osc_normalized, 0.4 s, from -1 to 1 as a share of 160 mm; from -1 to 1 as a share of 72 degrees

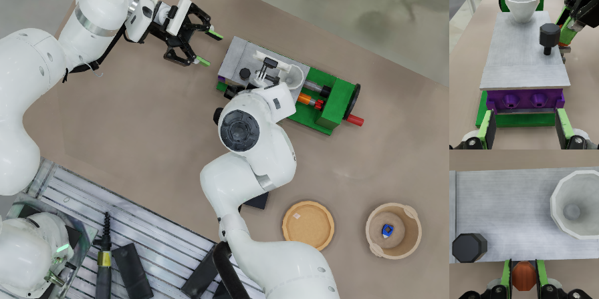R 544 59 115, 42 2 -91, 5 -100 0, 25. L 599 201 96, 3 -90 -43, -100 -4 1, 64. Camera 275 16 1325, 10 5 -99, 44 -90 0

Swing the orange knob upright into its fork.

[-0.008, -0.001, 0.014, -0.004, 0.003, -0.001, -0.02, 0.000, 0.000, 0.000, 0.000, 0.000, 0.000, -0.47]
